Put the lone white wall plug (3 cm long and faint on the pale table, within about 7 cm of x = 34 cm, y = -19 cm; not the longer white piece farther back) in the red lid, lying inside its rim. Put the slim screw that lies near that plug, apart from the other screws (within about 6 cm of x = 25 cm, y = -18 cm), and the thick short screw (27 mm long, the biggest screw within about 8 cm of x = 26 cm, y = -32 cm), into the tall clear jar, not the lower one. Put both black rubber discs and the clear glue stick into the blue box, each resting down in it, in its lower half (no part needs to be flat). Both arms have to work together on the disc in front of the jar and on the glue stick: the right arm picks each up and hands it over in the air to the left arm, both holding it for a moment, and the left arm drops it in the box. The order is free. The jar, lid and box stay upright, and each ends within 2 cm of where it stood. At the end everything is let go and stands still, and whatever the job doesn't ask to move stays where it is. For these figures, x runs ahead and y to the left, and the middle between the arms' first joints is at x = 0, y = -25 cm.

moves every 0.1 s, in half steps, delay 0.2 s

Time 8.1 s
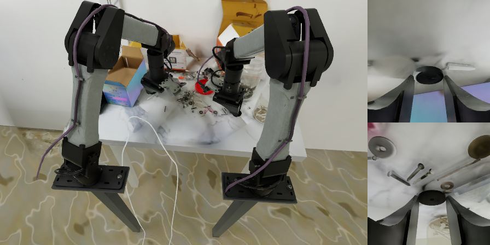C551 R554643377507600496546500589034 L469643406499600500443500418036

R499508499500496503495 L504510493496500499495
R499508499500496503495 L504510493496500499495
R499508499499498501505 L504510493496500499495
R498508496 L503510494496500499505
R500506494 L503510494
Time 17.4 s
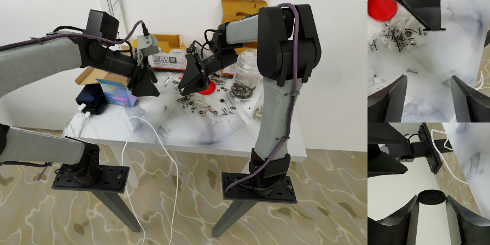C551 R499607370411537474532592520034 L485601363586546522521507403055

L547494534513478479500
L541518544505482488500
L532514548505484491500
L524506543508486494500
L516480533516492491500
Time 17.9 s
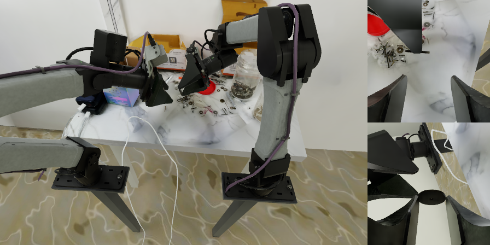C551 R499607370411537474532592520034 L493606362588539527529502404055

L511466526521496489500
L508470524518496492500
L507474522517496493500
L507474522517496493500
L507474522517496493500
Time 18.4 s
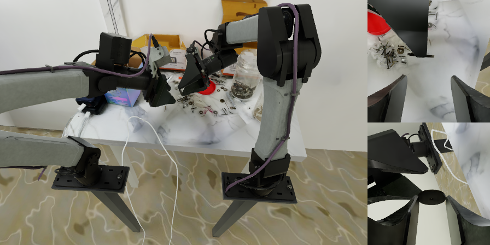C551 R499607370411537474532592520034 L494606363588538529530503405055

L507474522517496493500
L507474522517496493500
L507474522517496493500
L505476521517498493500
L505480518514498494500
L505486512510498495500
L502490510508498497500
L502494507505498497500
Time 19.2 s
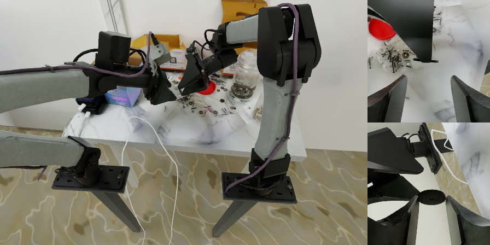C551 R499607370411537474532592520034 L495604365588535531531507405055

L502494507
L500496506
L502496504
L502496504
L500496506
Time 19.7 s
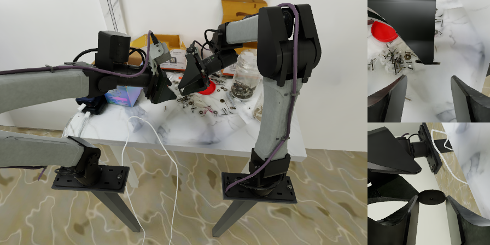C551 R499607370411537474532592520034 L495603365588534532531507405055

L502496504
L502496504
L502496504
L502496504
L502496504
L502498504
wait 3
L509512505499500501500
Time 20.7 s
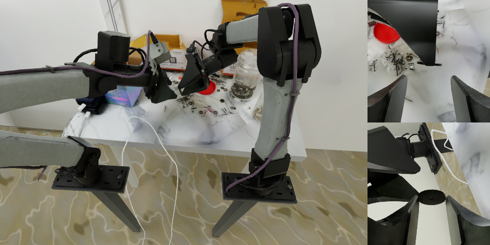C551 R499607370411537474532592520034 L495603366588533533532508406055

L515522511497498503500
L525532514
L531538517495496503500
L529532518
L527522518
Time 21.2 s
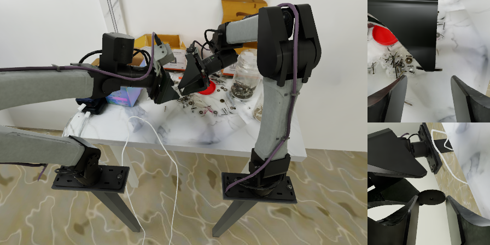C551 R499607370411537474532592520034 L498606367588534532532508405055

L519514517
L515510513
L508502509501500499500
L503496503504502498500
L501496501
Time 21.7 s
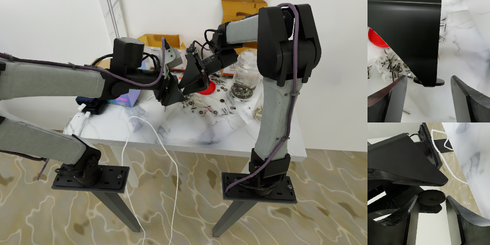C551 R499607370411537474532592520034 L502608369588534534533508406055

hold
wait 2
L501500501500502500492
L500500500500502500492
L501500501500502500484
L501500501500502500484
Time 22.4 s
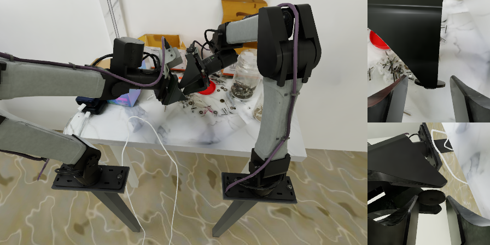C551 R499607370411537474532592520034 L502608369588533534533509406049

L503500500500502500484
L500500503500502500484
L500500503500500500484
L500500503500500500492
L501500501500502500492
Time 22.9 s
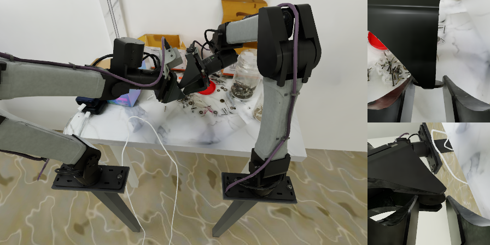C551 R499607370411537474532592520034 L502608368588533533532508406034

L500500503501500501492
hold
hold
L499500504
L499500504
L499500504
L499500504
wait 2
R500500500500500500514
R500500500500500500514
R500500500500500500510
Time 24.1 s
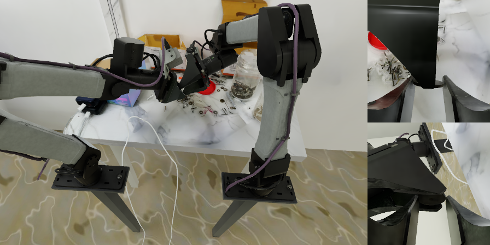C551 R499607370411537474532592520037 L502608368588533533532508406034

hold
hold
hold
R509506508499500499500 L493468496504502496490
R518512513497500495500 L484436494511504491490
R532506518498500493500 L466436496508506497490
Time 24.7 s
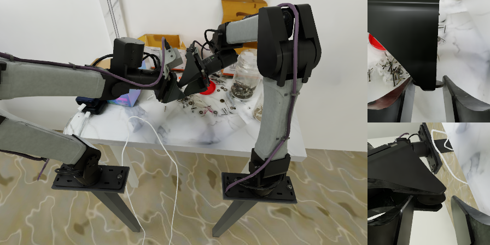C551 R499607370411537474532592520047 L502608369588533533531509406034

R545504522502496491500 L453446496503510503490
R558522517513482477500 L443482513489516515490
R561536504521466462500 L439522520476522527490
R553550491530452452500 L439540526472526534490
R549558485534442444500 L440544519471528536490
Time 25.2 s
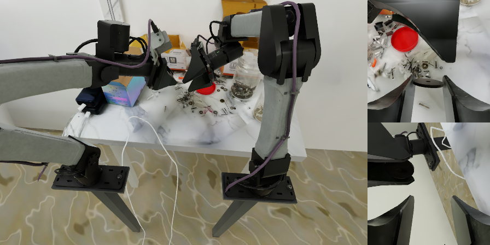C551 R504605373414544473537589527047 L492597377587534536532516407034

R543566485537436444500 L430536512477526538490
R544572493538432443500 L418530510481524539490
R545578513544430445500 L407528505480524541490
R543580530550430448500 L399528498478526542490
R539570535554430452500 L381534501477528547490
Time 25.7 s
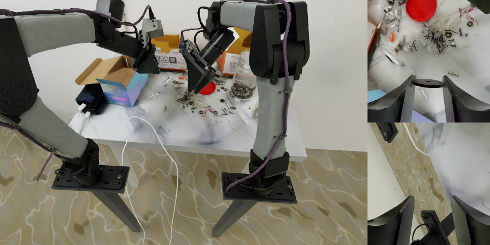C551 R508611370443574464543564564047 L478600391578557527521517404034

R537560536558430453500 L367540504476530551490
R531560552563430457500 L360564506469536558490
R526558564567430461500 L363584503465542563490
R521552575568434467500 L398626479459546557490
R516546584566436471500 L431654457457546548490
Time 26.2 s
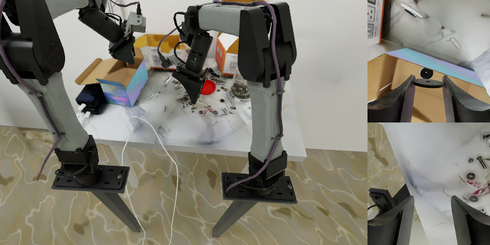C551 R511622370479593471520533592047 L453605406558580517501519402034

R512548586561446477500 L460648443462534533490
R507552585554452481500 L476632443469524523490
R508564572539466484500 L489600452478514513490
R508570560529476486500 L498578469485510505490
R506560551521484489500 L503556473487506502490
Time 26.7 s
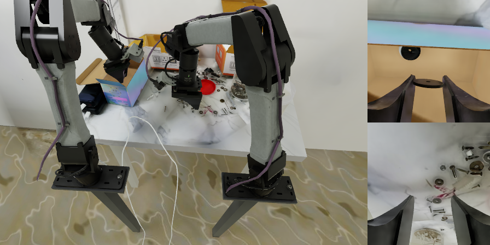C551 R512632376497600491492509599047 L443629404540591495481503402034

R505558539513488488500 L504548471486504501490
R503536535511494494500 L508526467486500498490
R503518530508498497500 L511512464486498495490
R504514525508500497500 L511510461483498495490
R506514524508500497500 L510510458483498495490
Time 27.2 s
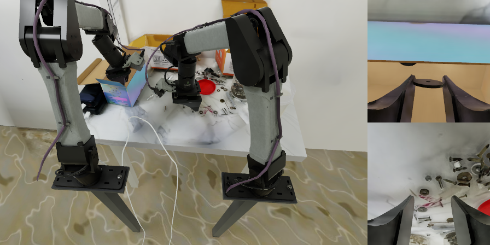C551 R512637379498600496488504599047 L443634406539592497479506402034

R507514525507500495500 L510508458483498495490
R507514525507500495500 L510508458483498495490
R507512525508500494500 L510510458483498495490
R507512525508498494500 L510508458483498495490
R507514525507498495500 L510508458483498495490
R507512525507500495500 L510508458483498495490
R507512525507500495500 L510508458483498495490
R506512524507498495500 L510508458483498495490
R506512524508498494500 L509506463483498495490
R507512525508498494500 L510500471486498495490
R507512525507500495500 L509498475488498495490
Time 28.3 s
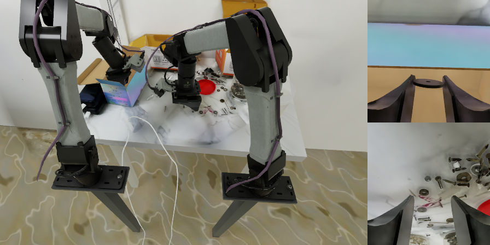C551 R512637379498600496488504599047 L443635404539592495479503402034

R507512525507500495500 L509498478490498496490
R507514525507500495500 L509498478490498496490
R507512525508498494500 L509498478490500496490
R506512524508498494500 L509498478490500496490
R507512525507500495500 L509498478490500496490
R507512525507500495500 L507498480490500496490
R507514525507500495500 L507498480490500496490
R507512525507498495500 L508500483493500496490
R506512524507498495500 L506500487494500497490
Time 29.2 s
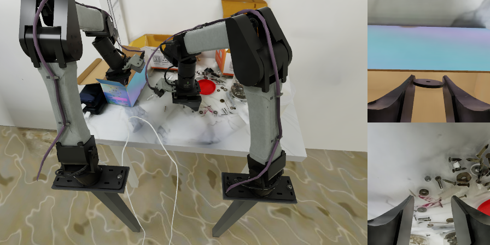C551 R512637379498600496488504599047 L443635402540591493479501402034

R506514524508498494500 L506500487494500497490
R506512524507498495500 L506500487494500497490
R507512525507500495500 L505500488494500497490
R507514525507500495500 L505500488494500497490
R507512525507500495500 L505500488494500497490
R507512525507498495500 L505500488494500497490
R506512524508498494500 L505500488494500497490
R506512524508498494500 L505500488
R507512525507500495500 L504500493
R507512525507500495500 L503500494
R507512525507500495500
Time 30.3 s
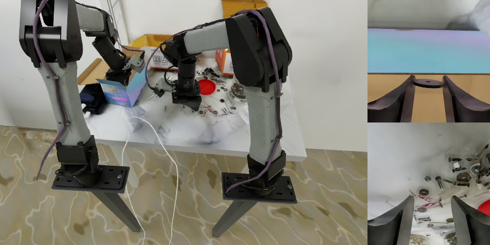C551 R512637379498600496487504599047 L444635401541591491479500402034

R506512524507498495500
R506512524508498494500
R507512525507498495495 L501500499499498499514
R507512525507500495495 L501500499500498500512
R507514525507500495490 L500500500500498500509
R506512524508498494490
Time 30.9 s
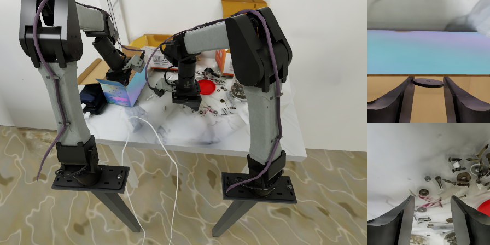C551 R512637379498600496487504599043 L444635401541591490479499402046

R506512524507498495490
R507512525507500495490
R507514525507500495490
R507512525507500495490
R507512525508498494494
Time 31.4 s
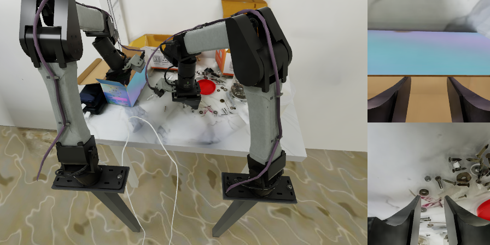C551 R512637379498600496487504599025 L444635401541591490480499402046

R506512524508498494500
R507512525507500495500
R507512525507500495500
R507512525507500495500
R507514525507500495500 L499462507507500501500
R507514525507500495500 L501422511514498499500
R507516525508502494500 L499388510514496499500
R507518525510504495500 L499360510514492499500
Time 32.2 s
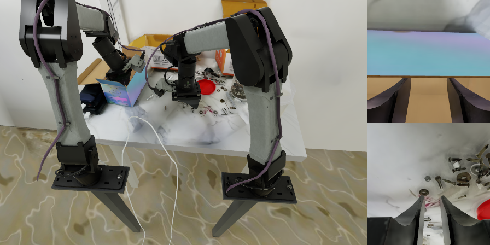C551 R512637379498600496487504599020 L444634400541591490480498402046

R507522525508506497500 L493338499511476499500
R508526524507508495500 L485334484506460500500
R510530522507508495500 L474364472504438501500
R510534522505508494500 L469398469504420501500
R511538521505508494500 L455426454501406499500
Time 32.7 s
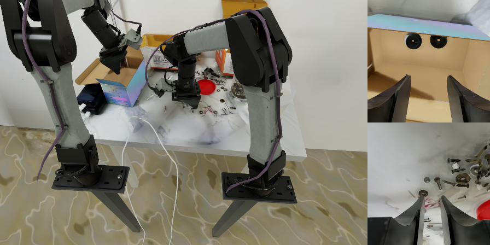C551 R512637379498600497488503599020 L444607402541591505494508400046

R511538521505508494500 L445442451501398499500
R511542521504506493500 L432444450504394498500
R511542521504506493500 L426438450508392500500
R511542521504506493500 L422440446510392498500
R512542519504506493500 L422446443511392499500
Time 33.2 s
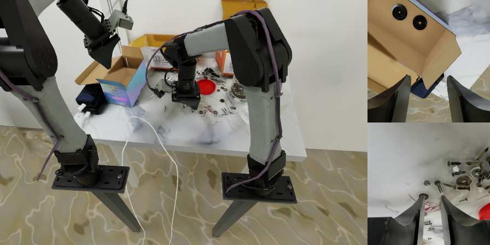C551 R512639379497600497490502599020 L438595387536590522550502413046

R512540519504506493500 L426456445511398499500
R511540521504504493500 L429462450513402501500
R511540521504504493500 L435470458511412502500
R512538519504504493500 L441474464512422505500
R512538519504504493500 L450480474510438507500
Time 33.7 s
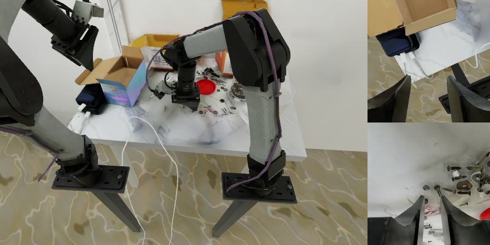C551 R511641380497600497490502599020 L428587371521589540590499457046

R512536519504504493500 L455482481509450508500
R512534519504504493500 L460486491508462509500
R512534519504504493500 L464488495506470508500
R514526518504504493500 L469500510502482507500
R512520519504504493500 L476510524499492504500
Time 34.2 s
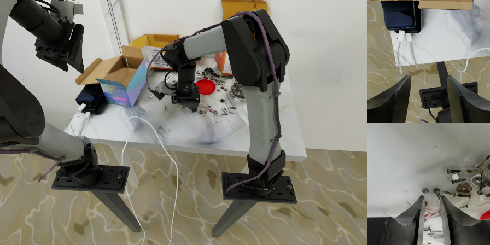C551 R511642380497600498490502600020 L424586365510589545598498482046

R514520518504504493500 L477508525499494507500
R514520518504504493500 L477506523500496506500
R512520519504504493500 L478500518503496508500
R512520519504504493500 L478496518506496508500
R514520518504504493500 L478496518506496508500
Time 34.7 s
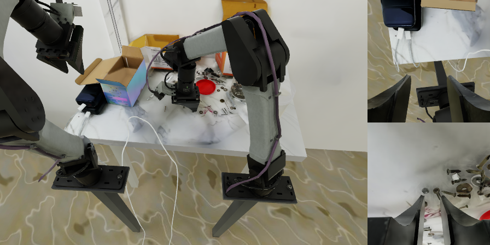C551 R511642380497600498490502600020 L424587366511590542599496484046

R514520518504504493500 L478496518506496508500
R512520519504504493500 L478496518506496508500
R514520518504504493500 L478496518506496508500
R512520519504504493500 L480496517506496508500
R512520519504504493500 L480496517506496508500
R514520518504504493500 L484494515506498508500
R512520519504504493500 L488494513506498505500
R514520518504504493500 L488494513506498505500
R512520519504504493500 L489494512506498505500
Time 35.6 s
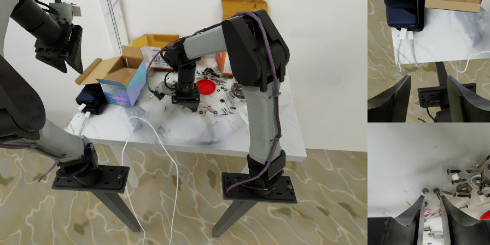C551 R511642380497600498490502600020 L423587366509590543599497485046

R512520519504504493500 L489494512506498505500
R514520518504504493500 L489494512506498505500
R512520519504504493500 L489494512506498505500
R514520518504504493500 L489494512506498505500
R512520519504504493500 L491496510504498504500
R512520519504504493500 L493496507
R512520519504504493500 L496496504
R514520518504504493500 L497498503
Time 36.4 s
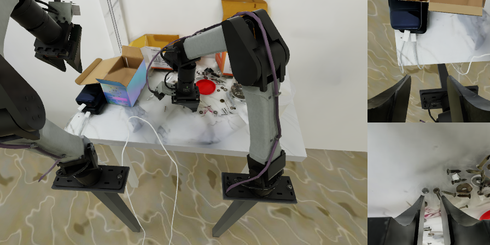C551 R511642380497600498490502600020 L422587368508589545599499486046

R514520518504504493500
R509520516504504493500
R509520516505504494500
R509518516505504494500
R509518516505504494500
R509518516504504493500
R509518516504504493500
R509518516504502493500
R509518516504502493500
R509518516505502494500
R509518516505502494500
R509518516504502493500
R509520516504502493500
R509520516504502493500
R509520516505502494500
R509520516505502494500
R509520516504502493500
R511520515504502493500
R511520515504502493500
R511520515504502493500
R511520515504502493500
R511520515504502493500
R509518514503502494500
R506512511
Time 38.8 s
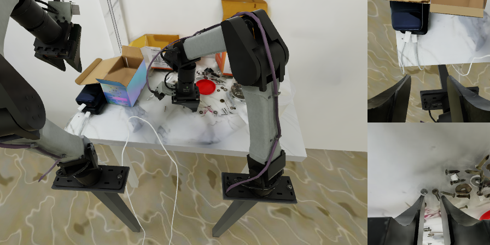C551 R512643380499600499491501600020 L422587368507589545599499486046

R503508508
R503508508
R502508507
R502508507
R502508507
R502508507
R502508507
R503508505
R502506504
R502506504
R502506504
R502506504
R502506504
R502506504
R500506503
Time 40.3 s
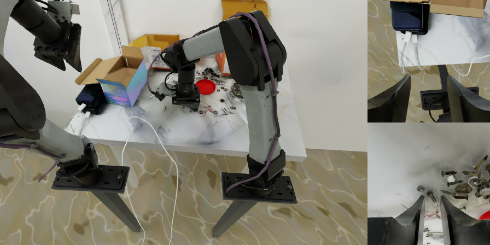C551 R513643381500600500492500600020 L421587368507589545599499486046

R501506501
R500506500
R500506500
R500506500
R500506500499500501492
R500506500500500500492
R500506497499500501488
R500506494497500500491
R501506493497498500493
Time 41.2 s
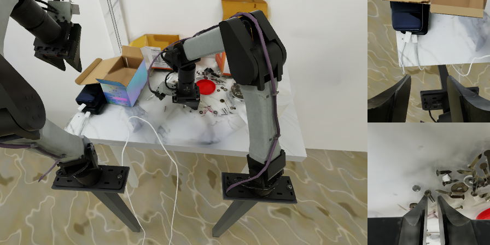C551 R513643383500600501493499600008 L421587368507589545599499486046

R501506490494498500495
R501506490
R501506490
R501506490
R501506490
R501506490
R501506490
R501506490
R501506490
R501506490
R501506490
R501506490
R501506490
R501506490
R501506490
R501506490
R496466499502500507496
R492424506506502514496
R499392510505508515496
R502362510505512518496
R525338520504528525496
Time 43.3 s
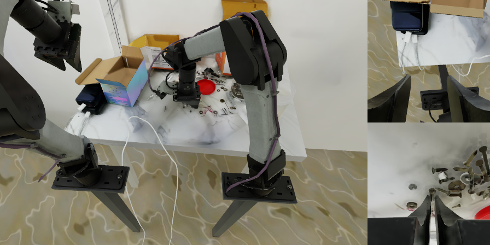C551 R514642385499600502495498600005 L421587368507589545599499486046

R548330524502542531496
R574336531501556538496
R584346529501562544496
R578348521507566546496
R568342518514568550496
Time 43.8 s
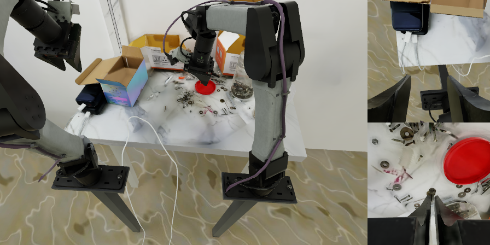C551 R526619399485598510526494596005 L421587368507589545599499486046

R549330520525570547496
R538318523535572545496
R549324523537578536496
R568334518537582531496
R588388506525580523496
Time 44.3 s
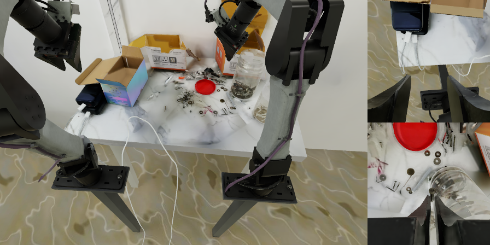C551 R544597409476591534570492571005 L421587368507589545599499486046

R606436501517576518496
R586482499513558512496
R560508505515540508496
R524506506517522505496
R504486514523510502496
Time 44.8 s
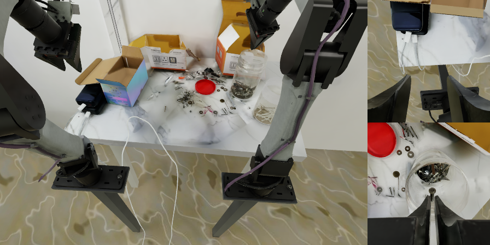C551 R565596410487589543595499531005 L421587368507589545599499486046

R495462517527504500496
R492450515528500498496
R484468515520496502496
R477492514510492504496
R478488513510492504496
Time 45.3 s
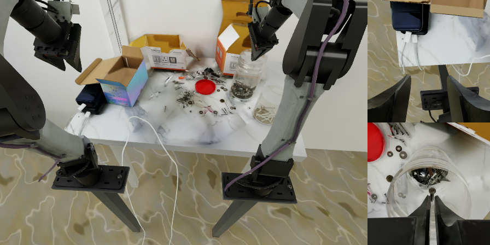C551 R566603411488589544596500527005 L421587368507589545599499486046

R481486510509494502496
R482484508509494502496
R482482508509494502496
R482482508509494502496
R482482508509494502496
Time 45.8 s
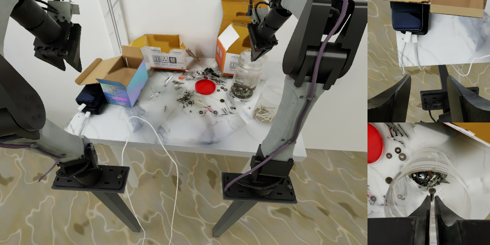C551 R566604411488589544596500527005 L421587368507589545599499486046

R482480508509494502496
R482480508509494502496
R483480507509494502496
R483480507509494502496
R483480507509494502496
R483480507509494502496
R483480507509494502496
R485480505509494502496
R489482503509496502496
R493482502507498501496
R496484499
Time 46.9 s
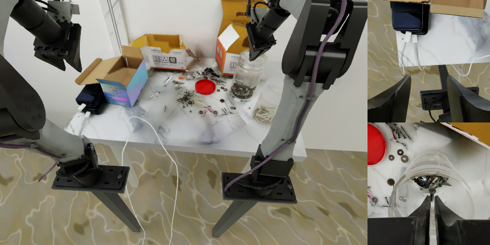C551 R564604412486588545596501528005 L421587368507589545599499486046

R497482497
R497482497
R496484496
R497484497
R497484497
R497484497
R496482496
R497484497
R497484497504498501524
R498484496504498501524
R498484496504500501519
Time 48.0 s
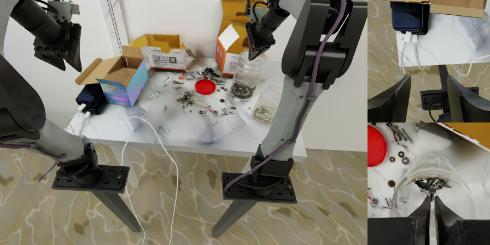C551 R564604412486588545596501529008 L421587368507589545599499486046

R498484496
R498484496
R500484497
R500484497
R500472497501500499500
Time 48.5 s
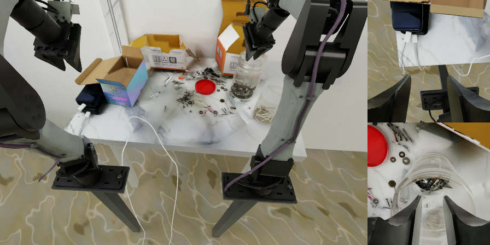C551 R564604412486588545596501529027 L421587368507589545599499486046

R500462497500502497500
R484434494497504495500
R471416485493506493500
R424448462478514491500
R388494440464522486500
R365552422451528486500
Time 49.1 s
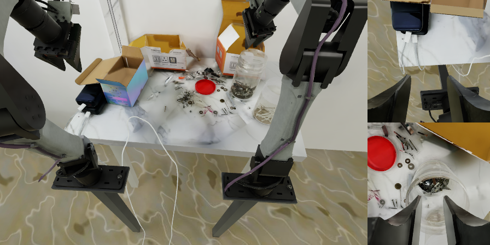C551 R558589415486585551595497530027 L421587368507589545599499486046

R368578422448532483500
R387590426451538483500
R398588431457542483500
R393596431460540488500
R386606430461538492500
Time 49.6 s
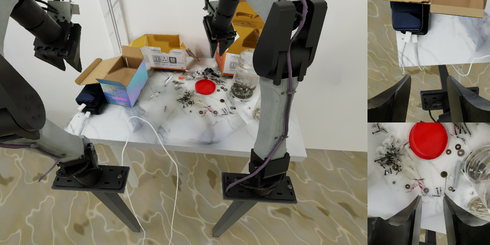C551 R524601404493595529597500523027 L421587368507589545599499486046

R386610427463536494500
R390614423463536494500
R395612425466534493500
R397608429470532495500
R416602441474530496500
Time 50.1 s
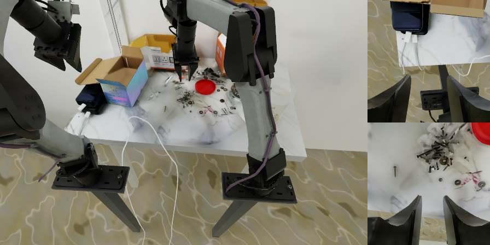C551 R498620391497599510600502509027 L421587368507589545599499486046

R431596451480526495500
R460582467484522497500
R480572477488518495500
R498558485490514493500
R505546488493510493500
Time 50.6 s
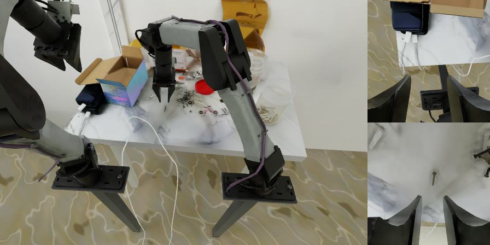C551 R482636383497600501600503499027 L421587368507589545599499486046

R514526494494506492500
R524510497498504490500
R522506496497502489500
R521506495495502490500
R521506495495502490500
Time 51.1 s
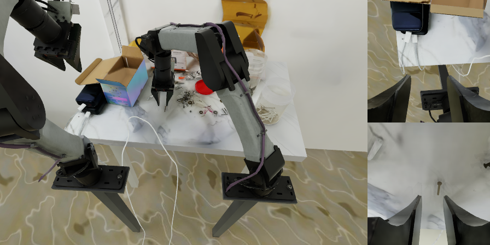C551 R482639383496600501600504496027 L421587368507589545599499486046

R521506495495502490500
R521506495495502490500
R521506495495502490500
R521506495495502490500
R519506493495502490500
R515506492497502492500
R512504495497502495500
R510504495
R510504495
R510504495
R510504495
R510504495
R510504495
R508504497
R508504497
